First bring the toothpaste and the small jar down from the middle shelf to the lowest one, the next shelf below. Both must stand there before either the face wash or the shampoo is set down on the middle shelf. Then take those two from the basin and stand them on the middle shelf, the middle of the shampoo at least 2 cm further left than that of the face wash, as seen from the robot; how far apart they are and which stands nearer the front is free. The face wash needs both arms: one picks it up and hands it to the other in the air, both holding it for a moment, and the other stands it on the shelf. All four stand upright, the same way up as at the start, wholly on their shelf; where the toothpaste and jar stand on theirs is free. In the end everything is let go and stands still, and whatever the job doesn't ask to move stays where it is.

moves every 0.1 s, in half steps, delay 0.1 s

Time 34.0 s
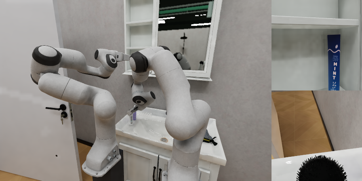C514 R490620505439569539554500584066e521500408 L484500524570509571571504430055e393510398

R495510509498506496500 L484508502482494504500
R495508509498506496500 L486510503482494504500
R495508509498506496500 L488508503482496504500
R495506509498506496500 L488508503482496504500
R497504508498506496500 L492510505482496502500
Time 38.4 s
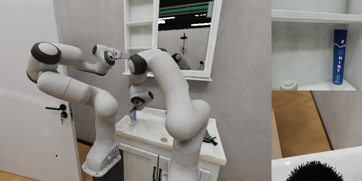C514 R489620508442572539556500583040e520502409 L480499524567518572574500432055e397506391

R528394481
R545396469500498504500
R558402460500496504500
R567410453498494504500
R554432456498494504500
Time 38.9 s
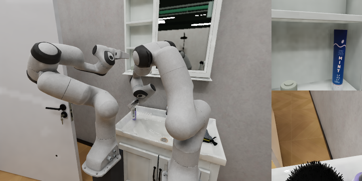C514 R494605508443572540556498583040e526493403 L480499524567518572574500432055e397506391

R553434454499494506500
R557434454497492506500
R565428453497492506500
R552440458497494508500
R553436454497492510500
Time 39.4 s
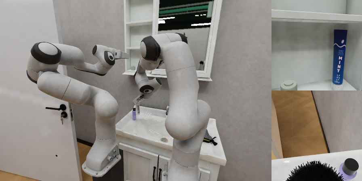C514 R506593504444573539554497584040e536485395 L480499524567518572574500432055e397506391

R555434452497492510500
R563428449497490510500
R549440455497492512500
R549434455497492512500 L505500491
R549432453497492510500 L512500483500502500500
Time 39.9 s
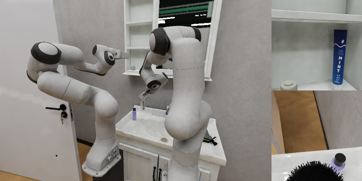C514 R515583501442573537551497586040e545480388 L480499524567518572574500432055e397506391

R553424452497490510500 L518500476500504500500
R542438455499492510500 L516502476
R540430458499492510500 L519504470500506498500
R538426456497492510500 L522506463500506498500
R540416458497492510500 L528506457500508498500
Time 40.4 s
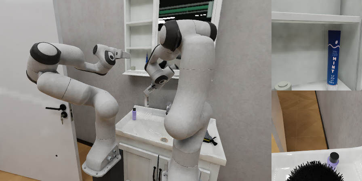C514 R523572498441573536549497587040e554476380 L483499521568518571572501431055e397507390

R532432460497494510500 L520504464500506498500
R530428461497494510500 L522504461500508498500
R526424461497492508500 L524504459498508498500
R526414463497492508500 L529504453498508498500
R521430468497494508500 L524504461500506498500
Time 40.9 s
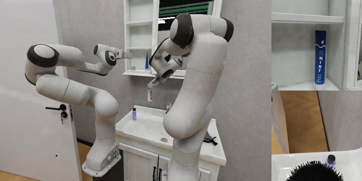C514 R529559496440572534547497588040e562475371 L487499515571518568569500427055e396509388

R517424472497494508500 L524506459500506500500
R512418477497494506500 L526506457500508500500
R510406481497494506500 L529506453500508498500
R506424483497494506500e508500465 L522504461500506498500
R503420486497496506500e505500467 L522504461498506498500
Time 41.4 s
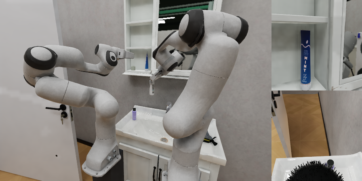C514 R532542495438571534546498589040e568475363 L493499507575518564565501424055e395511386

R501420488496496504500 L524504459498508498500
R499410490496496502500 L527504455500508498500
R499428490496496502500 L520504462500506498500
R497424490496496504500 L522506459500506498500
R497420490496494504500 L524504457500508498500
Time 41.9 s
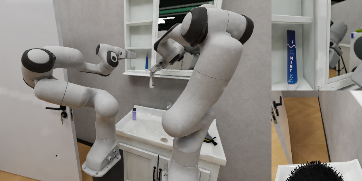C514 R532529495438571534546498589040e568475360 L497499502577518561562501421055e394512385

R497410490496494502500 L529504453498508498500
R499428490496496502500 L522504461498508498500
R499424490496496502500 L524504461500508498500
R499420490496496502500 L526504459500508498500
R499410492496496500500 L531502454500508498500
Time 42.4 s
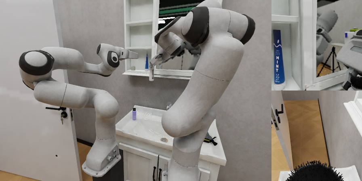C514 R531515496437570534546498589040e568475359 L502499496580518557558501419055e393514383

R499428490496496500500 L526502461500508498500
R499426492496496500500 L526502461500508498500
R499430492494494501500 L524502463498508498500
R499432494494494501500 L524500461498508496500
R500438496496496500500 L524500463500508496500
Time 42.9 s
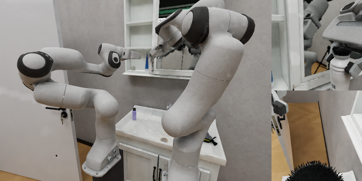C514 R530499496437570534546499589040e568475359 L507499489582519554555501417055e393515382

R500458498 L519500472500508496500
R500468500496496498500 L517500474500508496500
R500474498494496499500 L516498476500506496500
R500476498494496499500 L516498478500506496500
R502478496496496498500 L514498478500506496500
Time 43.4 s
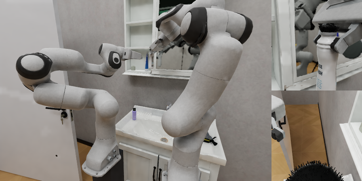C514 R530492497437570534546499589040e568475360 L509499486583519553553501415055e392516382

R502478496496494498500 L514498480500506496500
R502480496496494498500 L514498480498506496500
R502480496496496500500 L514498480498506496500
R504484496496496500500 L512498483
R503490494496496500500 L510498485
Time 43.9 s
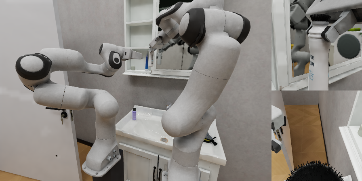C514 R530488497437570534546498589040e567475361 L510499484584519551552501415055e392516382

R503494492494496499500 L509500487
R503498492494494499500 L507500489
R503500492496494498500 L507498489
R505500493496496500500 L507498489
R505500493 L507498489
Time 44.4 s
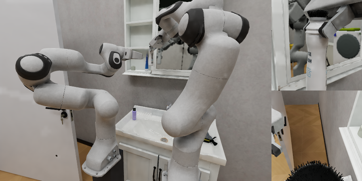C514 R529487497437570534546499589040e566475362 L510499484584519551552501414055e392517382

R505500491 L507498489
R505500491496496500500 L507498489
R505500491496496500500 L505498491
R505500491496496500500 L503500494
R505500491496496500500
R505500491496494500500
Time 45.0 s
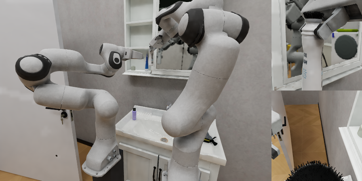C514 R530487497437570534546499589040e566475362 L511499483585518550550500414055e392517383

R503500494
hold
hold
hold
hold
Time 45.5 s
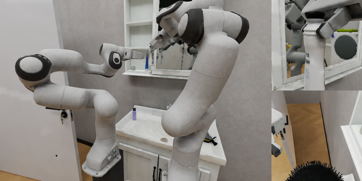C514 R530487497437571532545500589040e566475362 L511499482585518549550500414055e391517383

hold
hold
hold
hold
hold
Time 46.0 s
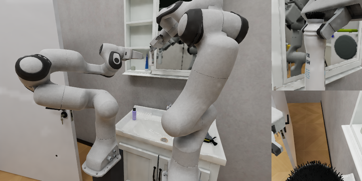C514 R530487497437571531544500590040e566475362 L511499482585518549550500414055e391517383

hold
hold
hold
hold
hold
